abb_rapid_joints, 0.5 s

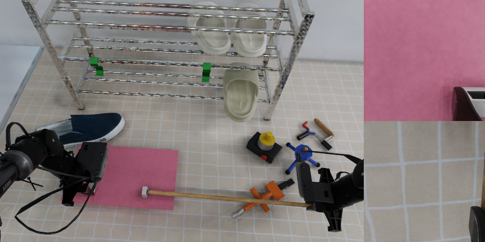R joints -9 90 -50 12 52 -106, 274 -300 60, 9 16 -98, 100 0 9, 9. L joints 5 93 -54 -16 57 104, 275 276 59, 0 -21 -98, -100 0 1, 22. Camera 10 11 764, 58 5 -81, 8 -100 0
T_ROB_R: MoveAbsJ [-9.3,90.3,-49.9,12.3,51.5,-105.7], vmax, fine, tool0;
T_ROB_R: g_MoveTo 9.5;
T_ROB_L: MoveAbsJ [5.0,92.6,-53.7,-15.7,57.4,104.5], vmax, fine, tool0;
T_ROB_L: g_MoveTo 22.0;

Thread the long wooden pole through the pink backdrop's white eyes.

T_ROB_R: MoveAbsJ [-6.8,90.3,-49.7,12.8,50.7,-104.2], vmax, fine, tool0;
T_ROB_R: g_MoveTo 0.0;
T_ROB_L: MoveAbsJ [4.6,92.8,-54.0,-15.8,57.3,103.9], vmax, fine, tool0;
T_ROB_L: g_MoveTo 0.0;
